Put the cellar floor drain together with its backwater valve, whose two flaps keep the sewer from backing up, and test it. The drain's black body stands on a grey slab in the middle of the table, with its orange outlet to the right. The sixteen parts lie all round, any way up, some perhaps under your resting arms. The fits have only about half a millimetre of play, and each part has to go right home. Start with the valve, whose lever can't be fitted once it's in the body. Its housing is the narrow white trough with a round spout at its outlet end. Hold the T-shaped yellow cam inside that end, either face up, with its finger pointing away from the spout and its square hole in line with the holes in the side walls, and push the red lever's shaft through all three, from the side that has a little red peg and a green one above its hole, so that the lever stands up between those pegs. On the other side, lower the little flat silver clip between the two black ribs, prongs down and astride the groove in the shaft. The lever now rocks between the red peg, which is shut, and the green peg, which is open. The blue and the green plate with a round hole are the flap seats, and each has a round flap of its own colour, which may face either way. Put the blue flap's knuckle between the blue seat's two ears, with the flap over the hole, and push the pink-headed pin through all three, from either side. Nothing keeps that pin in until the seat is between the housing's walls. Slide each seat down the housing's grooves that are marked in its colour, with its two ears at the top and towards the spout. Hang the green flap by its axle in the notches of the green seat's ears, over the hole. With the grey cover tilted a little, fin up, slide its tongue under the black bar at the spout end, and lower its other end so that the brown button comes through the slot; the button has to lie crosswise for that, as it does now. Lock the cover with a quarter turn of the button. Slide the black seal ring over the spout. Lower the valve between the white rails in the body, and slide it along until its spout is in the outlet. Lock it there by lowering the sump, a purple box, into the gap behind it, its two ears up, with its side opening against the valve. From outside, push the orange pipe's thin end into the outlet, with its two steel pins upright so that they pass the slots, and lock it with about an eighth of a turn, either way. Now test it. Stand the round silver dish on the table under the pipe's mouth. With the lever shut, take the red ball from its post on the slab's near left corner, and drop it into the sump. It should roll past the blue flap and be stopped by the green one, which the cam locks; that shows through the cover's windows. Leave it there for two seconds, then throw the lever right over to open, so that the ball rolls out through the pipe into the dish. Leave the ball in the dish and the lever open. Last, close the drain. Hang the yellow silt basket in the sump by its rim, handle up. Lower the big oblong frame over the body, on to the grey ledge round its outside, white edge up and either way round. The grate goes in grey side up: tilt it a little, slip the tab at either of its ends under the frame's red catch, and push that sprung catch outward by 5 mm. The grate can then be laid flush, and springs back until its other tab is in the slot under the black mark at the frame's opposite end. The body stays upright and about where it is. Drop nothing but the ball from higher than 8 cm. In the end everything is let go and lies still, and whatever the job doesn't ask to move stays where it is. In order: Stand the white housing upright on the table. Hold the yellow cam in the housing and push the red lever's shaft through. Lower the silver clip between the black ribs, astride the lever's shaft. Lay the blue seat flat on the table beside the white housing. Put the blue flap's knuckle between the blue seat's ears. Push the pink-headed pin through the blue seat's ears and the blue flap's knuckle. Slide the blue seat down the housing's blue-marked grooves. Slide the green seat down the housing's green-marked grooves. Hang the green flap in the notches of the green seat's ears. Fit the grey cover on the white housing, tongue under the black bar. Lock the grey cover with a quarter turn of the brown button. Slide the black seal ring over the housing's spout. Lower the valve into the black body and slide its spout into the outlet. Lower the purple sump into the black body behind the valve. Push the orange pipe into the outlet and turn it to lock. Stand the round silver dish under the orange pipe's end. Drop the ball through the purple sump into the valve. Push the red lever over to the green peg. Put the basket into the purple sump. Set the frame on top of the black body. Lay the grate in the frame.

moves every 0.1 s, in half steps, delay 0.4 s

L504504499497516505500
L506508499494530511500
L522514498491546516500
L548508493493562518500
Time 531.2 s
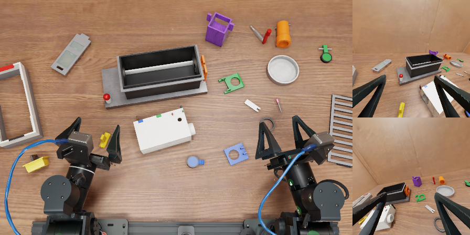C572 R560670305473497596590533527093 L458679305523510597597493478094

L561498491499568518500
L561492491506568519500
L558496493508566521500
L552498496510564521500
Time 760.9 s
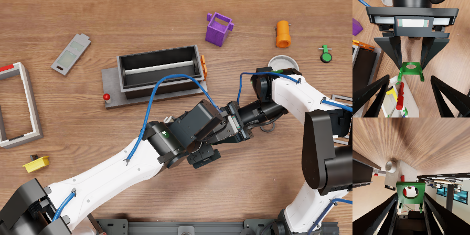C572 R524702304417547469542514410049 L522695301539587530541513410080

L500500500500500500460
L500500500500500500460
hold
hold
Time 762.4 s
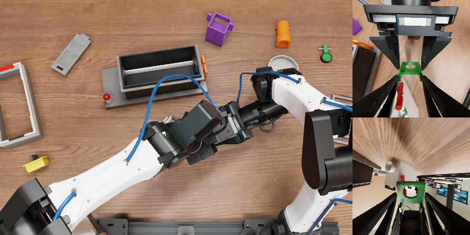C572 R524702304417547469541514410055 L522696301539587530541512410048

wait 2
R508496513502502502500
R519492527504506501500
R535480538504506501500
R548470542504506499500
R541476533511496496500 L496468503497494505490
R530488521517488491500 L492440503491488508490
R520496511518482489500 L501412514493486505490
R537506522521482480500 L498398525496480501490
R553514535524482473500 L482404526491476506490
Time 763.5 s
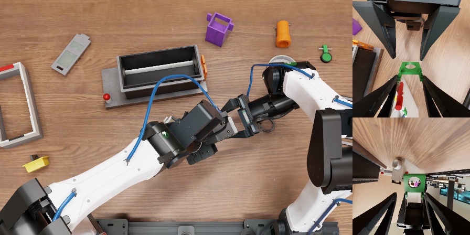C572 R529698307416546473537513408055 L522696301539587530541512410048

R556516539522486474500 L478424526493476505490
R564522541519486472500 L474438527494476503490
R571526544515484471500 L465452521493478505490
R581530552515484469500 L457454518491478508490
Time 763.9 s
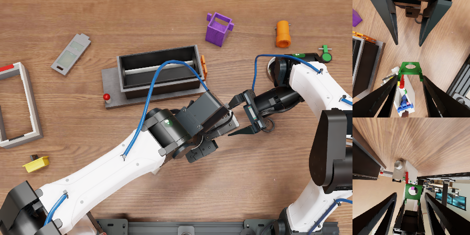C572 R534695310421554472544519412055 L518685299529593522546507412048

R559528536510486476500 L475462519497484505490
R561526535510488478500 L474470515497484505490
R566524541508488478500 L463478509493482507490
R579526553512488475500 L453480509491478508490
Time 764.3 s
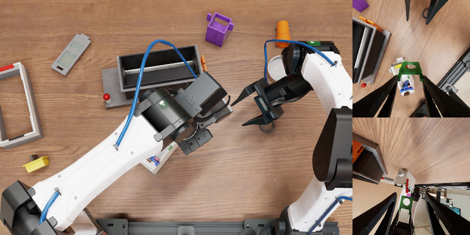C572 R544696317430568476552523418055 L512677300520596517556503417048

R564526541509488480500 L465480510497484505490
R564524539507486480500 L471486507497484505490
R569524544507486480500 L468492504493482507490
R581526552510488478500 L462496503492480510490
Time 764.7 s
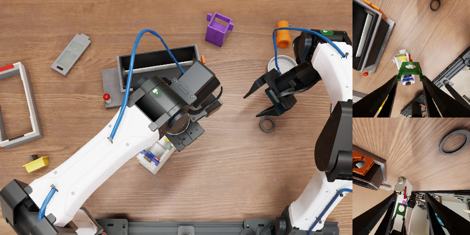C572 R553697323439577479558524422055 L505675300513598512563501422048

R566524539507490480500 L473494507495482507490
R566524539505488481500 L481502508497484507490
R569524544507488480500 L483512505495482507490
R581528552508488478500 L480522504492480510490
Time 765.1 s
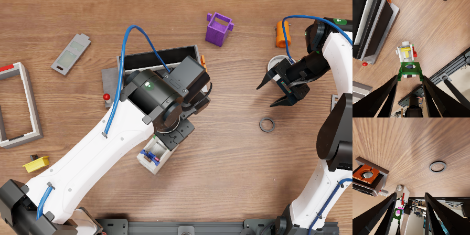C572 R563699331448583482563523426055 L499675299507600507569500428048

R568526536505490483500 L482522501492484510490
R566526537505490483500 L484526499494490509490
R569524542505488481500 L487528498497494507490
R578526551507488480500 L487530498497496505490
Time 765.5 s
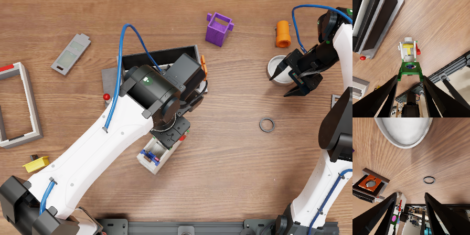C572 R573699338456589486568522430055 L497676299504600504575499434048

R566528537505490483500 L490524502
R566530539507490482500 L492512503
R568526547509490480500 L493504505
R573528556512490479500 L495502507
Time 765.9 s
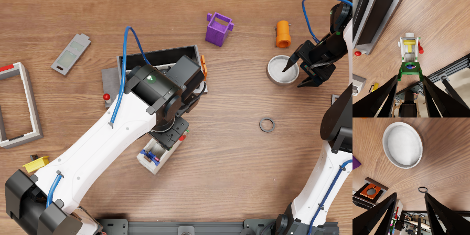C572 R583700346465593490572520434055 L495681298501600499578499437048

R560530540507492482500 L495502507
R567534530505490481500 L495502507
R577536531508486476500 L494502503
R580538526505486475500 L496502503
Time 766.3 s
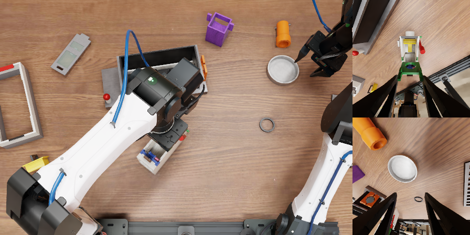C572 R593701354473596497576520438055 L495682298500600499578499438048

R580536528507486472500
R573534531511486472500
R562532527509486474500
R545532510500488480500
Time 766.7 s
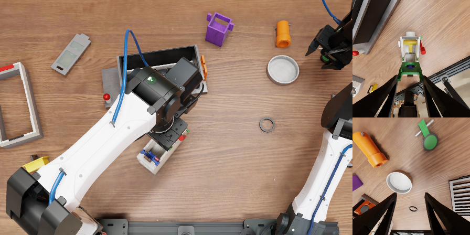C572 R603702360482598503580517443055 L494683298500600499579499438048

R536522508501490482500
R531518513503492481500
R526514507501492484500
R523504506501494486500
